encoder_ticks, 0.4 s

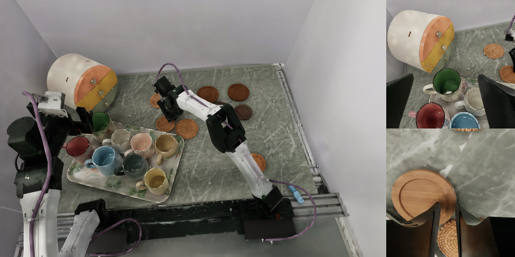R joints 38 144 125 -45 0 7, 438 42 23, 35 26 -90, 52 -85 -5, 20. L joints 8 41 53 -21 13 11, 282 315 342, 99 -8 -14, -10 -98 -14, 92. Camera -140 -40 909, 50 -2 -87, -7 -100 -2
2484,3691,3465,1539,2049,2126,20,2144,2515,2650,1814,2196,2171,92

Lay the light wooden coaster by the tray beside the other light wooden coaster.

2484,3723,3455,1555,2057,2123,0,2144,2515,2650,1814,2196,2171,92
